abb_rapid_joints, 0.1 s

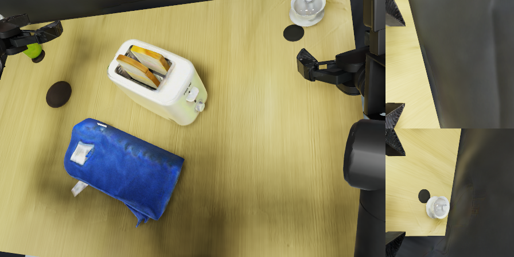R joints 4 -19 -20 -138 -2 77 36, 476 -331 214, 77 21 -60, 25 -97 -2, 108. L joints -19 29 5 -114 15 71 -23, 594 335 239, 80 -21 -56, -27 -96 -3, 108. Camera 147 -209 712, 29 26 -92, 8 -96 -25
T_ROB_R: MoveAbsJ [4.1,-19.2,-20.0,-138.1,-2.5,77.5,36.2], vmax, fine, tool0;
T_ROB_R: g_MoveTo 108.0;
T_ROB_L: MoveAbsJ [-19.0,29.3,5.4,-113.8,15.3,71.0,-23.4], vmax, fine, tool0;
T_ROB_L: g_MoveTo 108.0;

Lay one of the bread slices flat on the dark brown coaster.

T_ROB_L: MoveAbsJ [-19.9,29.4,4.8,-114.7,15.3,73.6,-23.1], vmax, fine, tool0;
